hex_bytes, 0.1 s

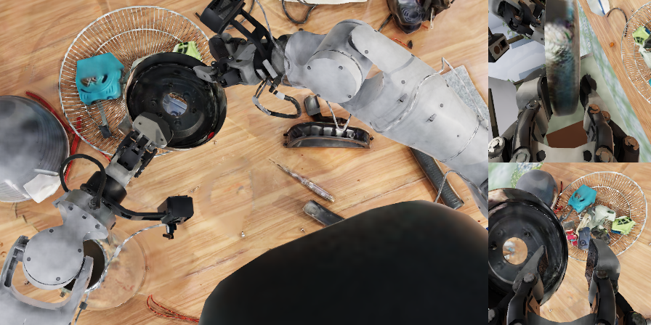R -61 816 356, -81 54 23, 47 35 81, 46. L -139 804 239, 50 26 83, -35 93 -8, 28. Camera 1110, 0 97 22, 100 0 0

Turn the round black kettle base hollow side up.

7E180281B8008008009DE800800800800800800FFF
